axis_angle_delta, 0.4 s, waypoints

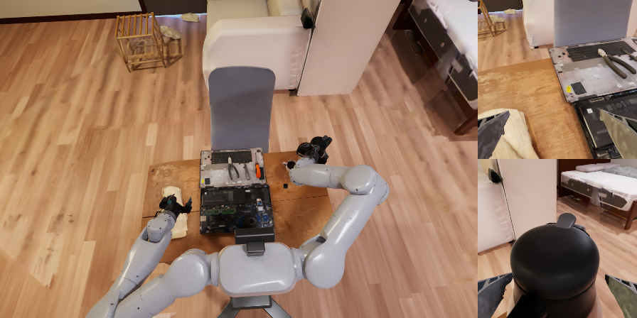R 555 -372 220, 72 -55 -42, -61 -79 0, 82. L 358 309 165, 80 -19 -57, -23 -97 0, 83. Camera -90 40 1285, 50 -1 -87, -6 -100 -2

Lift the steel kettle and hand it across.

right position: -1.1 3.8 0.7; rotation: 0.01 0.02 -1.00 13.5; gripper: 8.3
